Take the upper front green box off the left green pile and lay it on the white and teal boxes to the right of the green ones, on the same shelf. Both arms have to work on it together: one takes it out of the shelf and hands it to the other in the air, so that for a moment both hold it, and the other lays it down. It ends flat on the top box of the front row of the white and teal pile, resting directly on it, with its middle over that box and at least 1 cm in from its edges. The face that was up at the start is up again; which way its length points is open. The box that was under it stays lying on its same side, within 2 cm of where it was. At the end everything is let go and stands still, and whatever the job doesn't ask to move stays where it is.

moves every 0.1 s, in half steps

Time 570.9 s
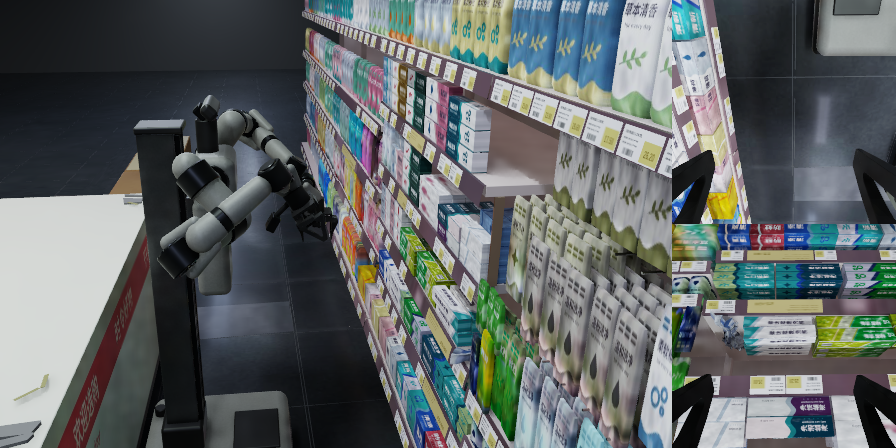C520 R492649635554583510486497599089e411644584 L484696742502600500401502488089e423609790

R506516517502492496500 L519504508501500492500
R512532536507484491500 L540508517502500484500
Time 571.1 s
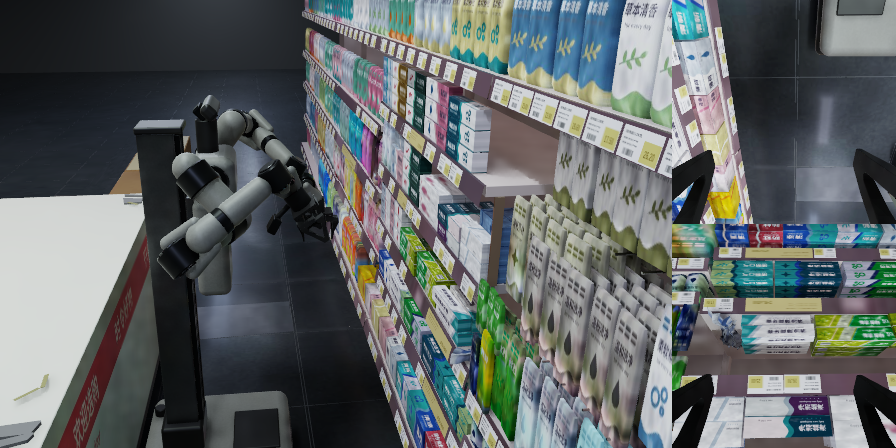C520 R493651637555582512483497599089e411645585 L486696743506600501401506488090e424609790

R518556565512470485500 L571514529503500472500
R526566580515464480500 L588518537504500464500
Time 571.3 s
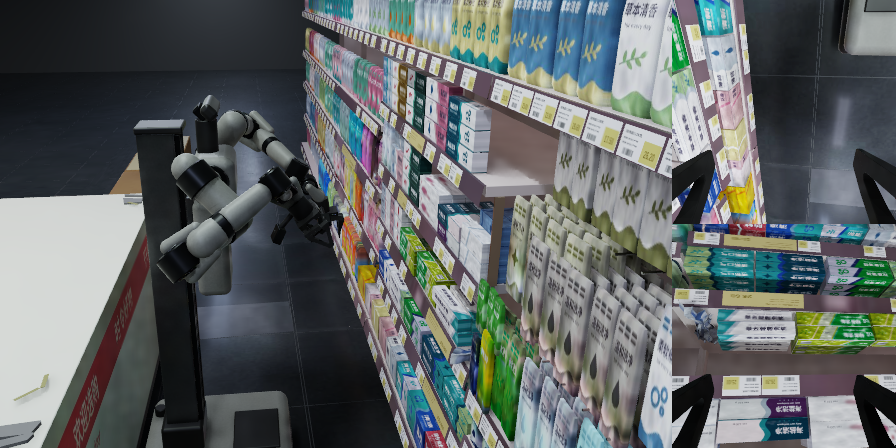C520 R495657643559578521473495596089e410646585 L493697747517599503402517488090e424611791

R529578590514456482500 L600520540505500460500e510524497
R512564566509470489500 L560516522503502478500e505520495
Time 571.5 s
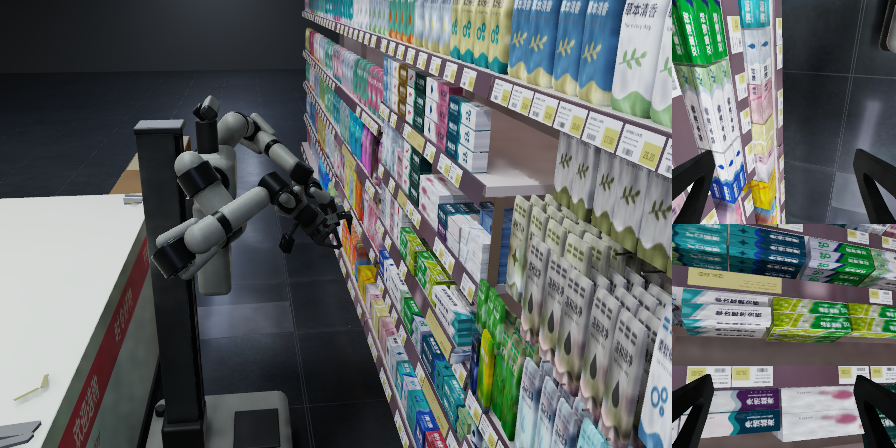C520 R498662650561573531460494592089e408644584 L502698751529596505405529488090e424613791

R511580572508466497500 L566516522503502474500
R513550544507482489500 L543516511500502482500
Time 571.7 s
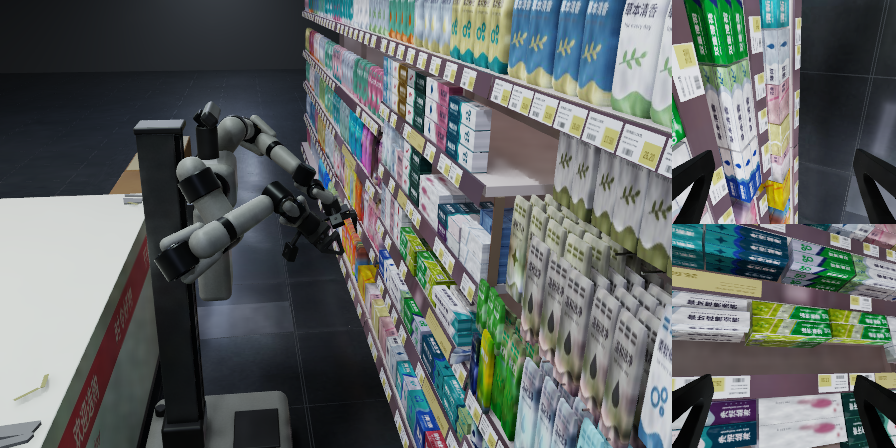C520 R499667655559571538452493588089e411646584 L507698752536593505407536489090e424615790

R520566565509470493494 L563526526501500474500
R515544542507482489494 L546522522502500482500
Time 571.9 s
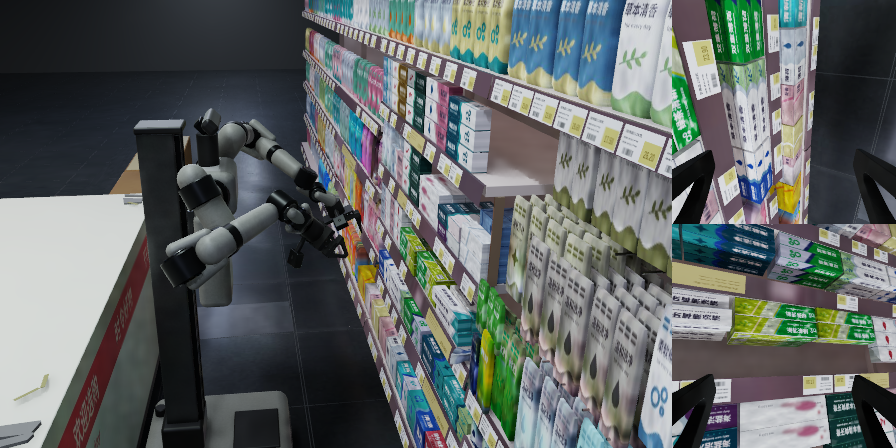C520 R501672660559568545445492583085e413650583 L513699754543590505410543489090e424619790

R499534526507492491500 L527514513501500490500
R513546542507482489500 L546522518502500482500
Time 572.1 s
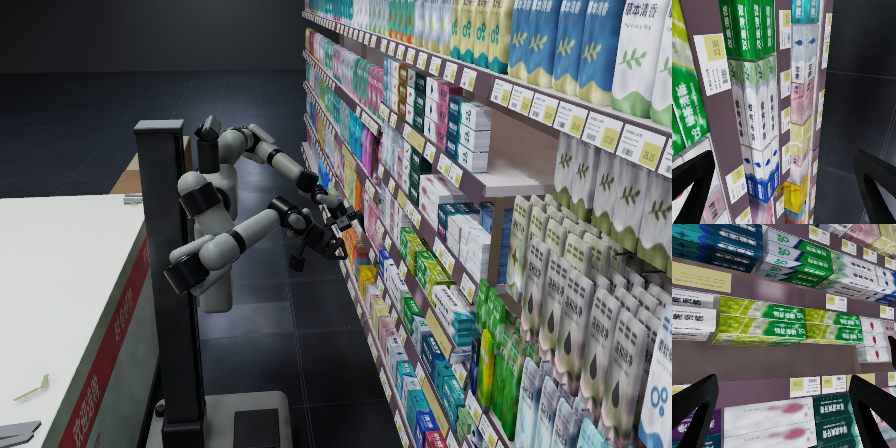C520 R502674663559564548442493581083e416654583 L515700755546589506412547489090e424623790

R511550538508484487500 L545514514502502482500
R516568564509470489500 L567520526503500474500e509556495
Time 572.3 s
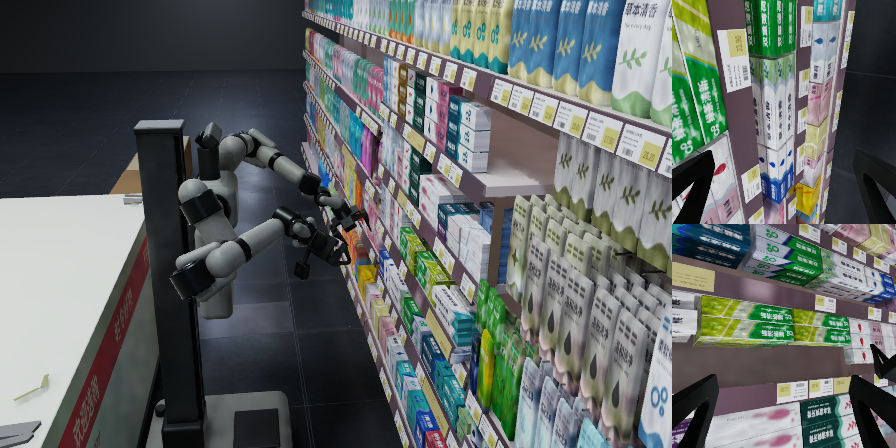C520 R503679667557563553437493577083e418657583 L520700757551586507415552489090e424626790

R511544542510482485500 L545520514500502482500e503546494
R513570562511472489500 L565522528503500474500
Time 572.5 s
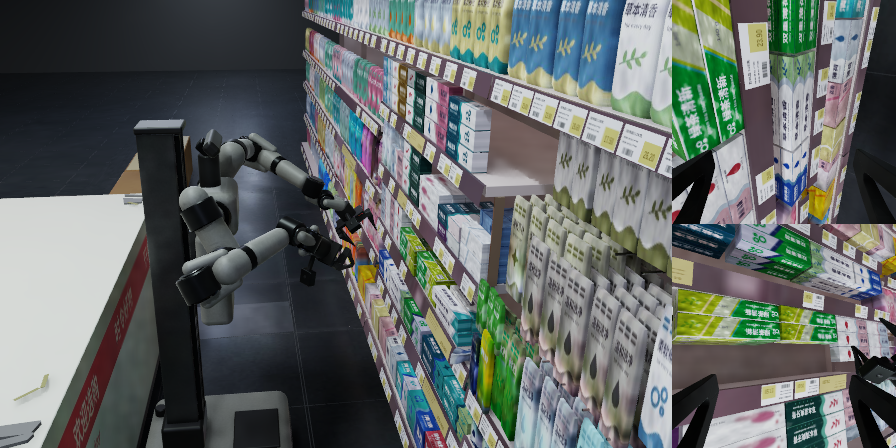C520 R505683671556558559431493572083e421660582 L525701760558581508419558490090e424630790

R509546541508484487500 L543520509502502482500
R509566558510476487500 L557524525503500478500
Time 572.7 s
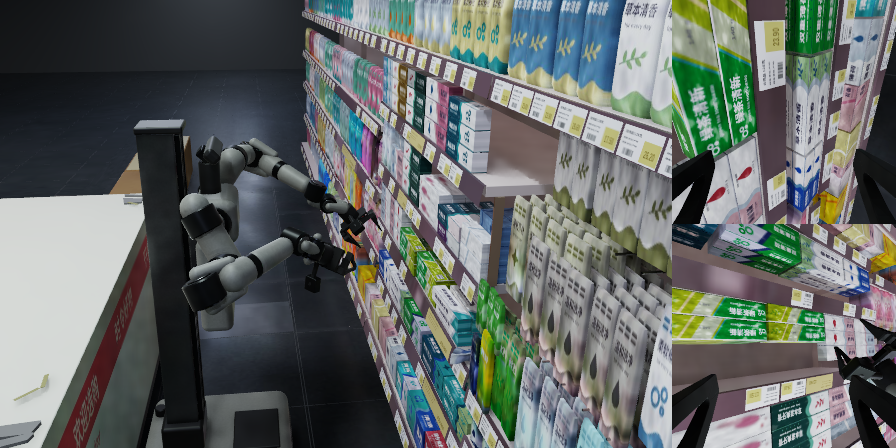C520 R507688677555552566425496566083e425665582 L530703762564576508424565491090e425636790

R520568567513470479500 L572522525503502472500
R514574566510470487500 L573516529504500470500
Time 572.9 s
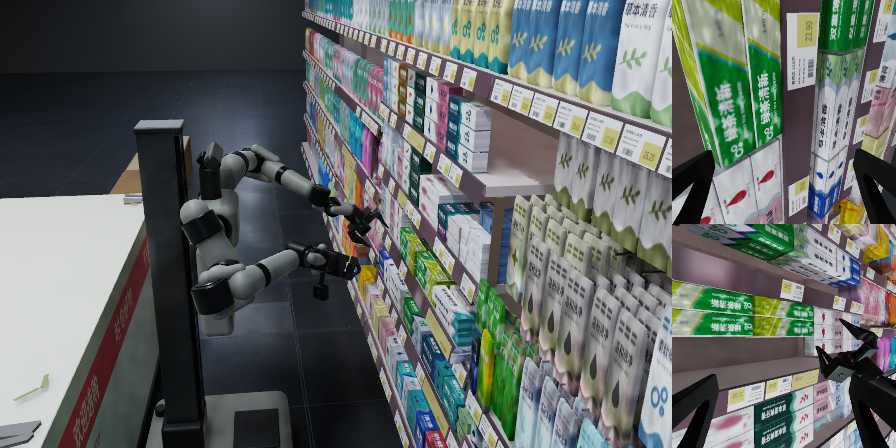C520 R509695683551546573419499558083e430667583 L538703765572569510432573492090e427642790

R508548549505478491500 L546528516500500482500
R509514525505488495500 L526512501499502490500
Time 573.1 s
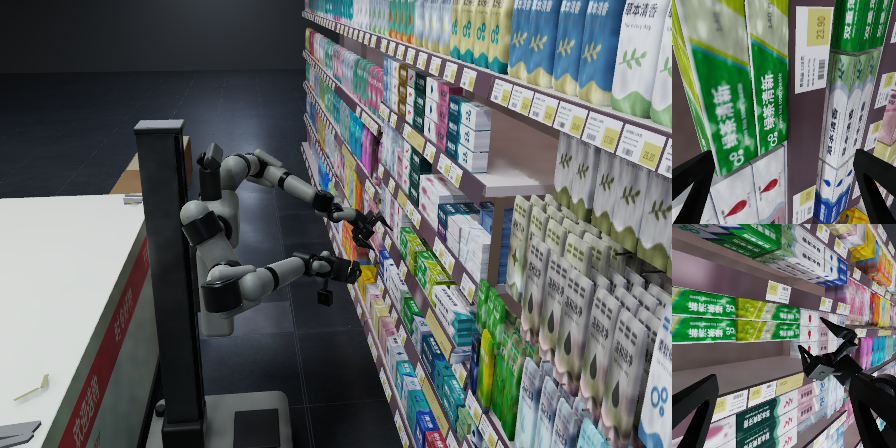C520 R509699687548543577415500553083e434667583 L541705766575565510435576492090e429645790

R503508508 L514500500
L504500498
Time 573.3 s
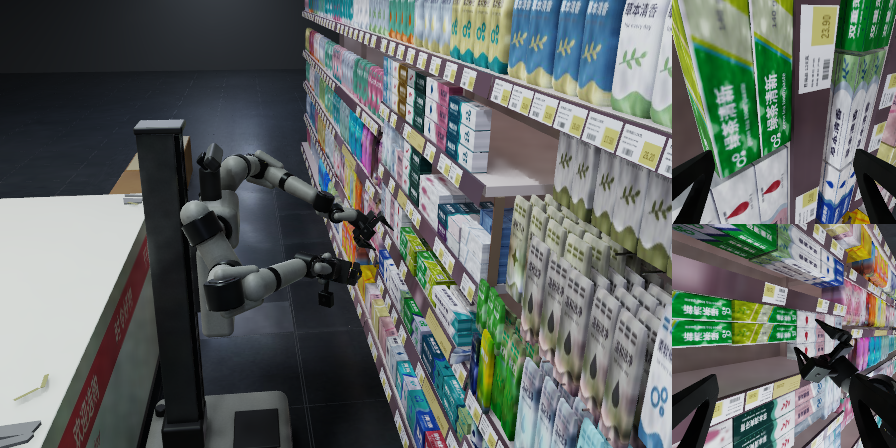C520 R509699687547543577414500552083e435666583 L542705766576565510436576492090e429646790

L504500498
L504500498
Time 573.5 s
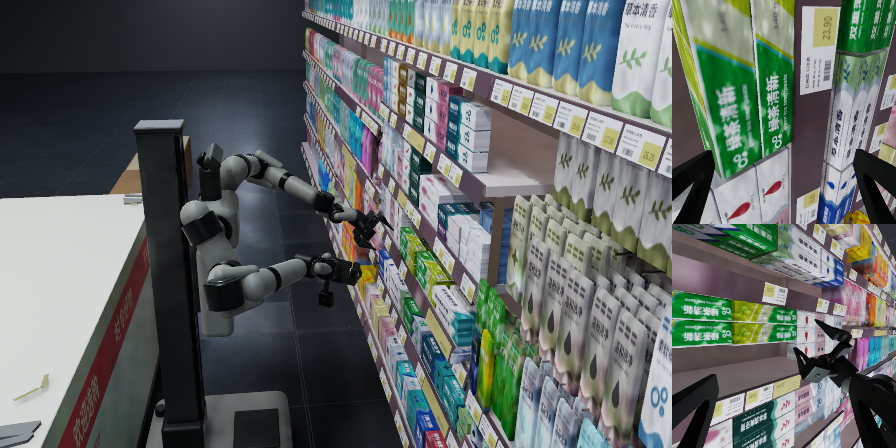C520 R509699687547543577414500552083e435666583 L542705766576564510436577493090e429646790

hold
hold
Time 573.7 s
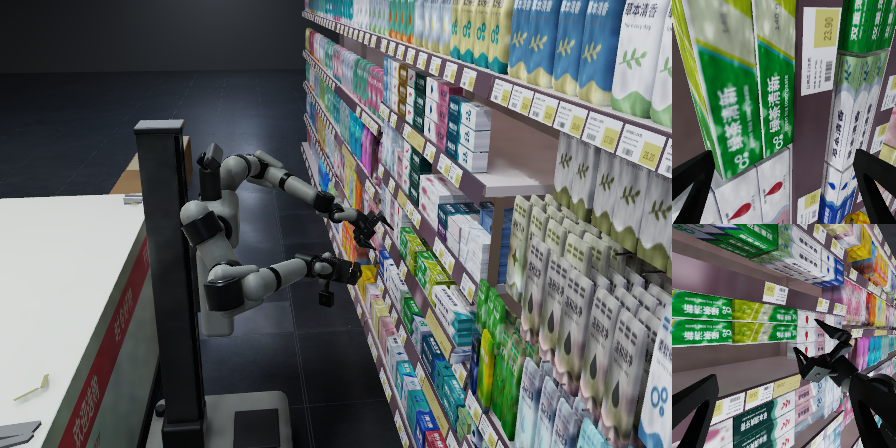C520 R510699687547543577414500552083e435666583 L542705766576564509436577493090e429646790

hold
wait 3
L521500496500502502500
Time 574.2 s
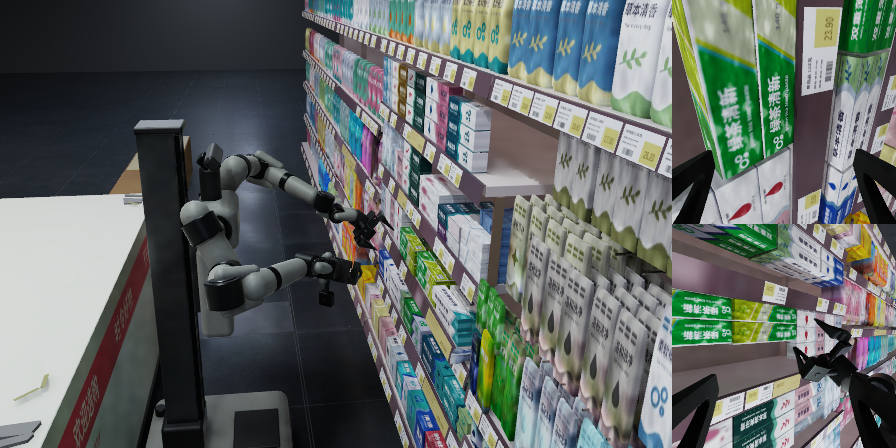C520 R510699687547543577414500552083e435666583 L542705766576564509436577493090e429646790

L541500495500502504500
L563500492499502508500
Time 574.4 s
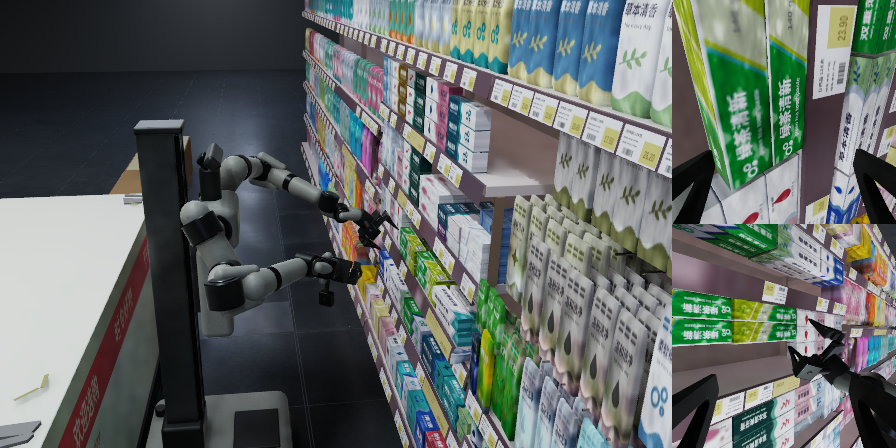C520 R510699687547542578414500552083e435666584 L548705767575565509435576493090e433648788

L574502487499502510500
L580500492499502510500
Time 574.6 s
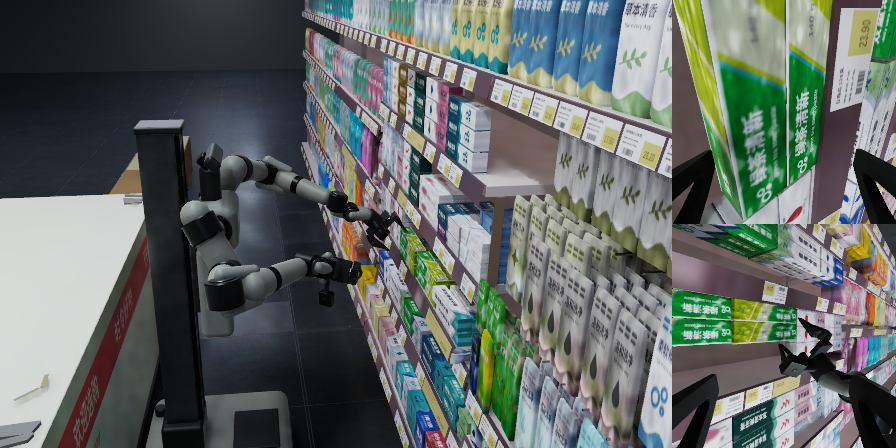C520 R510699687547542578414500552083e435666584 L556706767573568509433574493090e439651786

L577502493497502512500
L551510496498502520500
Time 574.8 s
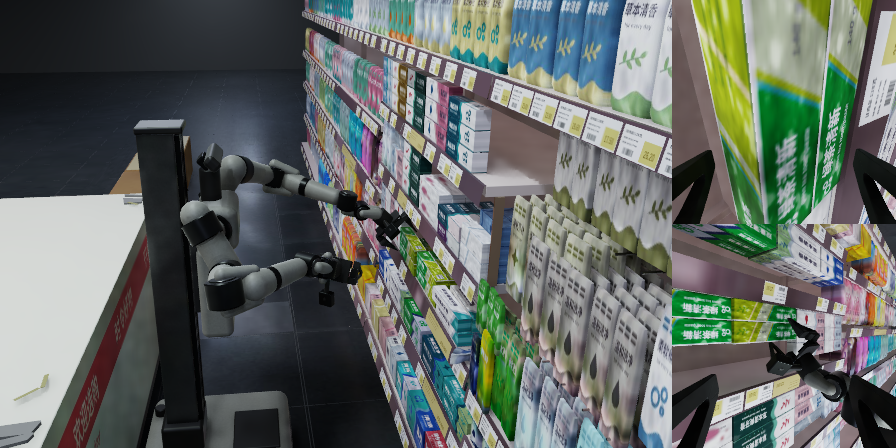C520 R510699687547542578414500552083e435666584 L561706767571570508431572492090e443653783

L529514493497502528500
L517510490497502528500
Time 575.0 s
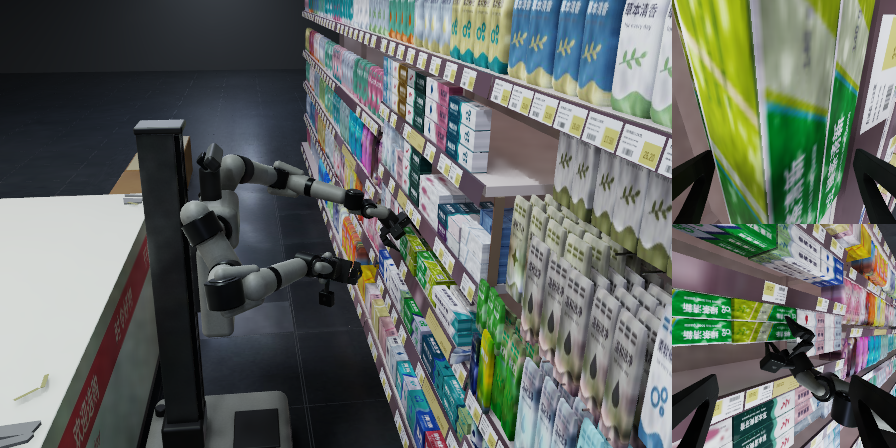C520 R510699687547542578414500552083e435666584 L565709767562578507422563492090e448653780

L517504496497500524500
L509500493498500514493
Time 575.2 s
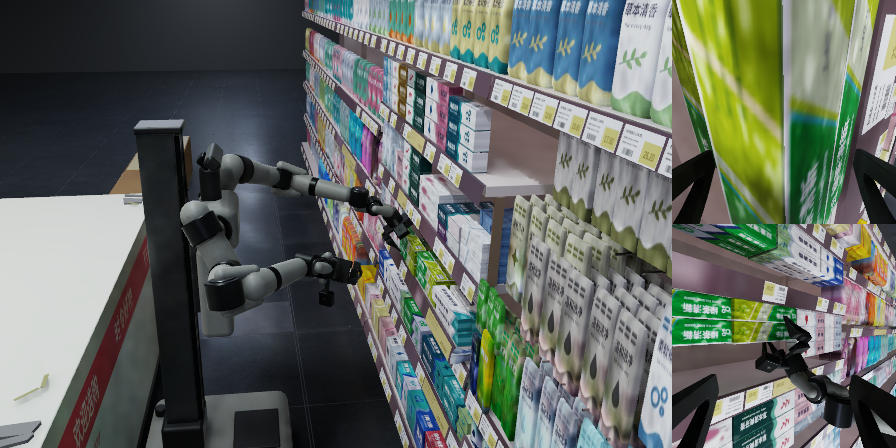C520 R510699687547542578414500552083e435666584 L566709767557582507418557491088e451653778

L503498494500500504493
L498498496500500500486
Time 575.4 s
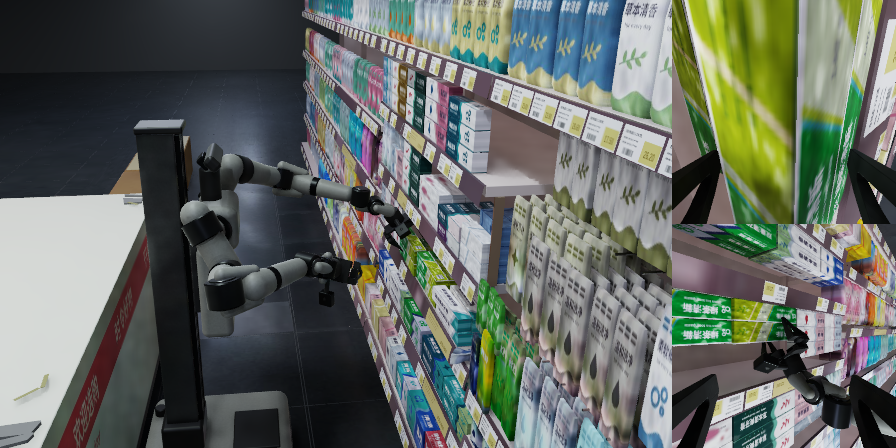C520 R510699687547542578414500552083e435666584 L566709767556583506418556491080e452653777

L498500498500500500486
L498500498500500502486
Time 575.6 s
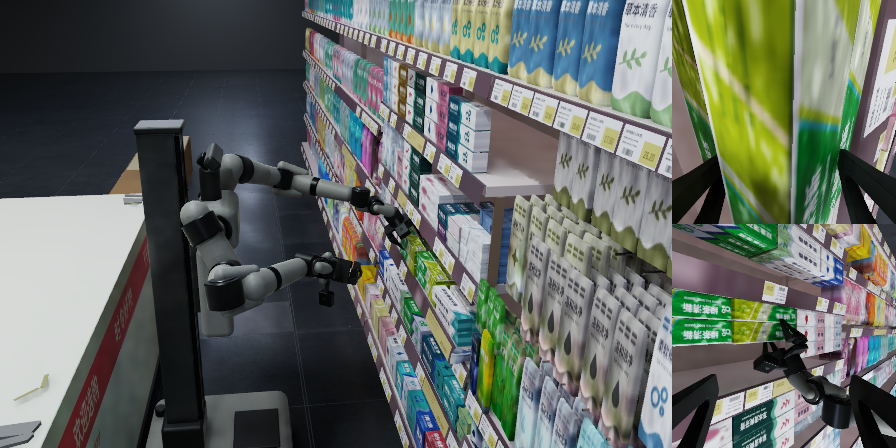C520 R510699687547542578414500552083e435666584 L566709767556583506418556491067e452653777

L498500498500500502486
L498500500500500500486
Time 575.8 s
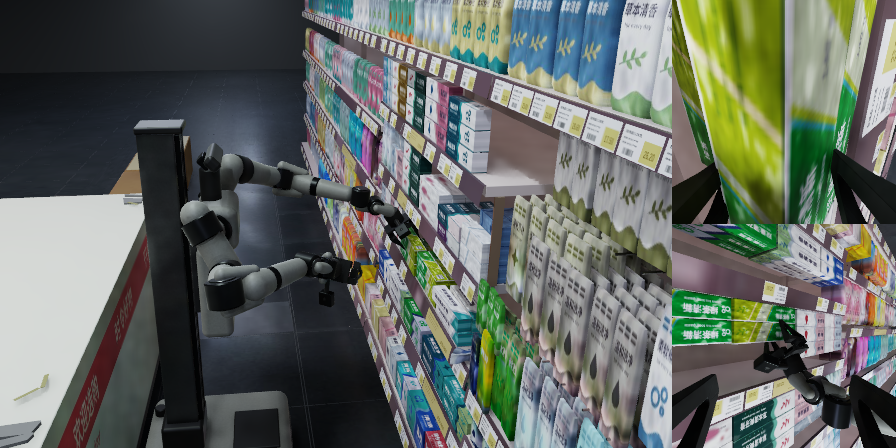C520 R510699687547542578414500552083e435666584 L566709767556583506418556491058e452653777

L500498500500500500486
L500500498500500500486
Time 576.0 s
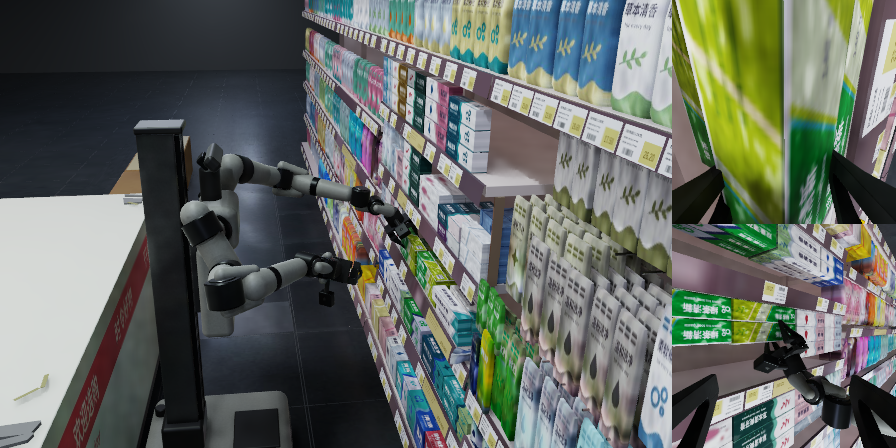C520 R510699687547542578414500552083e435666584 L566709767556583506418556491055e452653777

L500500498500500500493
L500498498500500500493
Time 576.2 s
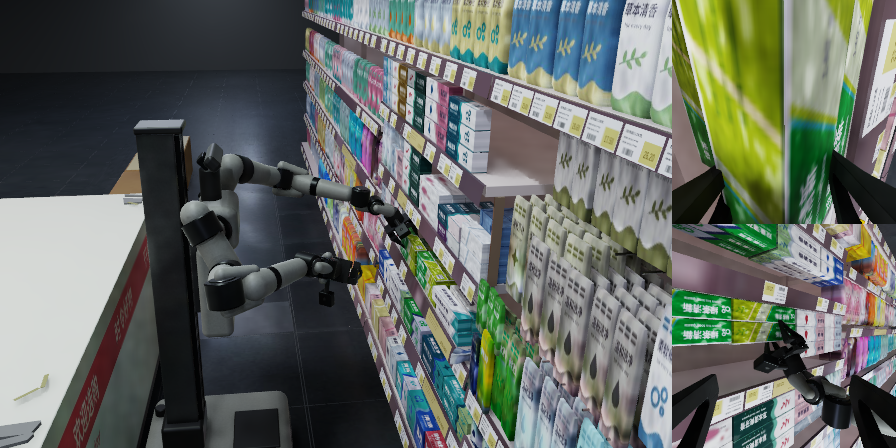C520 R510699687547542578414500552083e435666584 L566709767556583506418556491055e452653777

L500498500500500500493
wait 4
L496492498
